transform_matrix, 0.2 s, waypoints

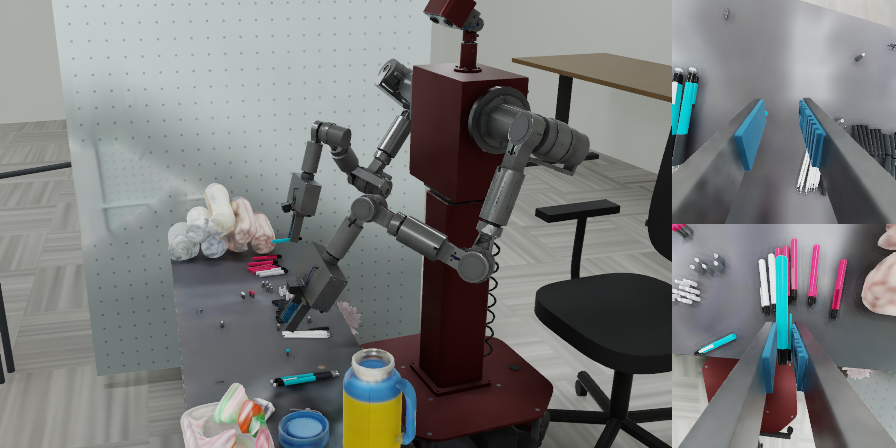R 383 -228 93, 26 5 -96, -4 -100 -6, 12. L 529 223 79, 51 -15 -85, -1 -99 17, 29. Camera 945 1682 855, -32 -88 -34, -94 34 0
right matrix: 0.964 -0.045 0.263 0.383 -0.059 -0.997 0.048 -0.228 0.260 -0.062 -0.964 0.093; gripper: 0.012
left matrix: 0.861 -0.013 0.508 0.529 0.076 -0.985 -0.154 0.223 0.503 0.171 -0.847 0.079; gripper: 0.029

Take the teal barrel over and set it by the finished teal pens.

right matrix: 0.965 -0.026 0.261 0.395 -0.075 -0.982 0.176 -0.161 0.252 -0.190 -0.949 0.101; gripper: 0.000
left matrix: 0.880 -0.021 0.474 0.516 0.136 -0.946 -0.293 0.205 0.455 0.322 -0.830 0.101; gripper: 0.030
